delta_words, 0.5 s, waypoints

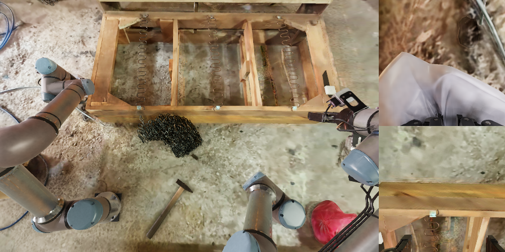R 495 633 233, -2 89 45, -100 -2 0, 88. L -656 997 533, -8 98 17, -92 0 -40, 17. Camera 1044, 1 96 28, 100 -1 0

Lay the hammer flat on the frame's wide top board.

L right 7 up 79 near 15 tipaway 0 open 1
